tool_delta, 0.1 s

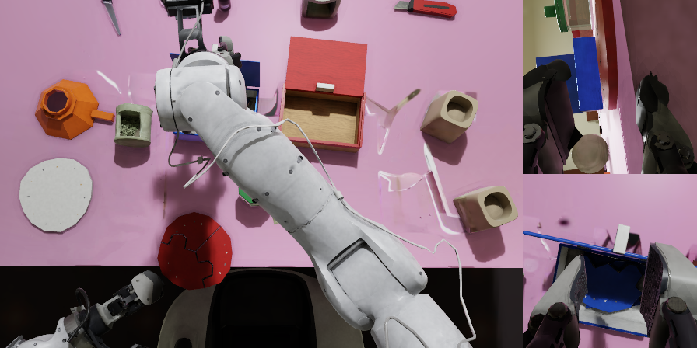R -86 721 335, -6 78 62, 100 -1 10, 37. L -206 914 -58, 83 13 54, -11 99 -8, 38. Camera 925, 0 98 17, 100 0 0

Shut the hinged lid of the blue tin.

R518509528501496501501 L500500500500500500501
